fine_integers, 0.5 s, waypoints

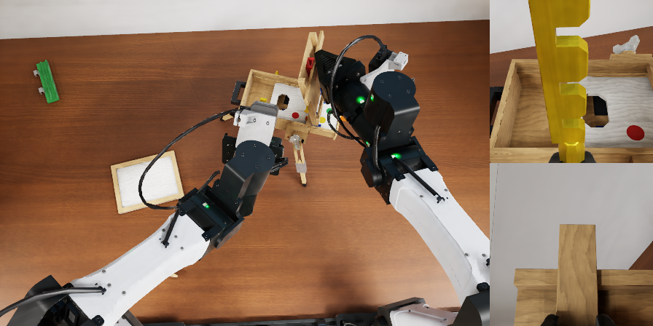R 452 -124 297, 91 37 -18, -7 -29 -95, 17. L 366 -17 230, 90 -29 -34, -29 -96 4, 8. Camera 27 32 896, 37 -2 -93, -5 -100 0
45241,-12354,29656,-16683,8432,-10222,1748,36616,-1663,23023,24000,-3239,16701,810

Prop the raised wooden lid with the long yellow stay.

45253,-12376,29652,-16683,8432,-10222,0,37329,-1413,21738,24088,-3526,16915,0
